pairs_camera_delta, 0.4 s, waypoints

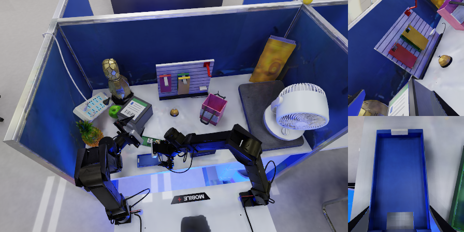R -74 215 964, -66 49 57, -12 -82 56, 64. L -174 35 911, 59 -70 41, 51 71 49, 78. Camera 939, 0 -56 -83

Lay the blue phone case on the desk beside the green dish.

R: position x=+2 y=+3 z=+7 rotation rx=+0.3 ry=+1.3 rz=-0.4 grip=+13 | L: position x=+0 y=-1 z=-1 rotation rx=-0.3 ry=-0.2 rz=-0.7
